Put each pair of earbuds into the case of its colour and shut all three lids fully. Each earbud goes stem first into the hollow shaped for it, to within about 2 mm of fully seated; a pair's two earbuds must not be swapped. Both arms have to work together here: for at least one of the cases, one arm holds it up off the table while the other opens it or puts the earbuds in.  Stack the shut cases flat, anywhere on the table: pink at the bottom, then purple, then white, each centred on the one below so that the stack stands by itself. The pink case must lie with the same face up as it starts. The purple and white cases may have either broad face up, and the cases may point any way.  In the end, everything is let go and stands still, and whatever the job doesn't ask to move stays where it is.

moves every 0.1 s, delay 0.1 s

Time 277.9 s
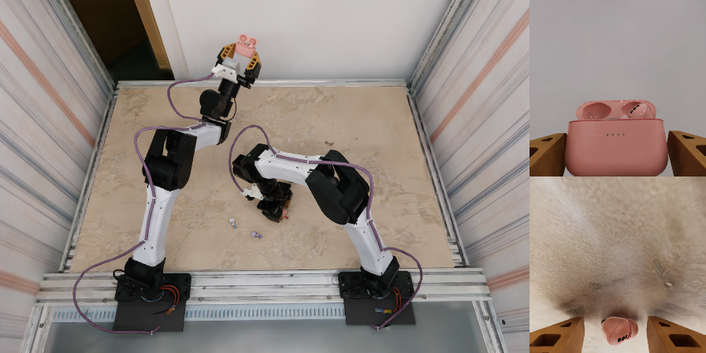C561 R516734343531594485546499589036 L488658439541445573589508456060

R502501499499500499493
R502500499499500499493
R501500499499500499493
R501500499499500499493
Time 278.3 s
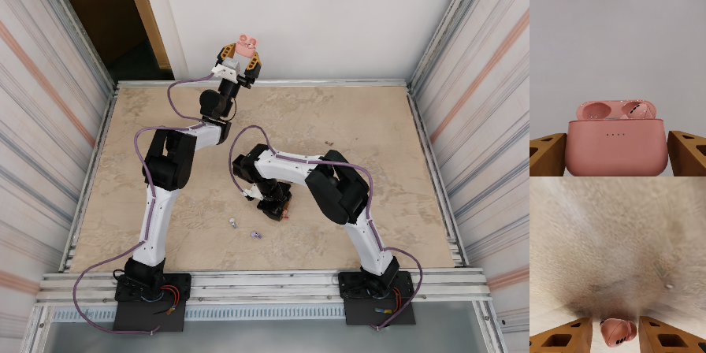C561 R516734343532594484546499589026 L488658439541445573589508456060

R502500499499500499493
R502500498499500499493
R502499498499500499495
R502499498499500499495
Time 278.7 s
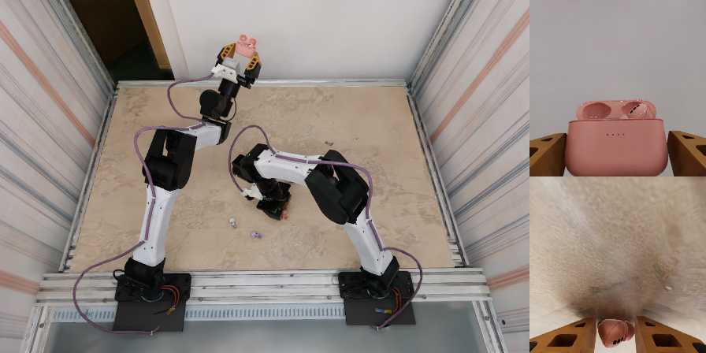C561 R515734343531594484547499589022 L488658439541445573589508456060

R502500498499500499506
R502500498
R502500498
R502499499
hold
